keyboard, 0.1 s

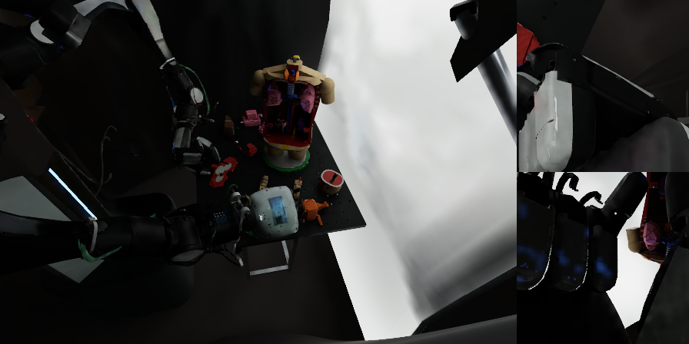R 5 496 335, -8 28 96, -99 4 -10, 17, tips 52 100 72, 53 58 77, 28 80 14, 41 79 -2, 54 79 -14. L -159 615 556, 44 87 -20, -42 1 -91, 33, tips 39 -103 75, 39 -44 77, 23 -73 15, 37 -72 0, 52 -72 -12. Camera 630, -1 76 65, 100 2 0

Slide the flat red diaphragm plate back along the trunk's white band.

R> z6 L> x18 thumb 0 4 -1 index 0 -3 -1
